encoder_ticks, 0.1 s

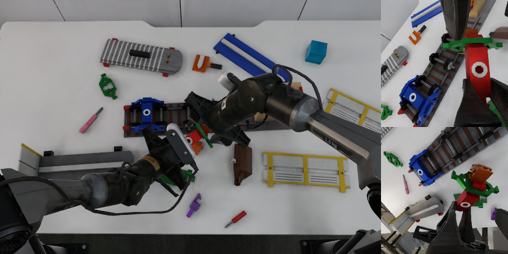R joints 37 100 -69 20 46 57, 278 -25 183, 6 43 -90, -52 -76 -39, 58. L joints -54 100 -31 -32 -24 45, 259 31 120, 59 -44 -68, -78 -54 -33, 26. Camera 11 5 845, 38 0 -92, -2 -100 -1
2469,3189,1264,2277,2576,2701,58,1435,3183,1691,1684,1777,2564,26

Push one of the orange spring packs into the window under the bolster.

2486,3187,1292,2265,2536,2901,58,1435,3183,1691,1684,1777,2564,0
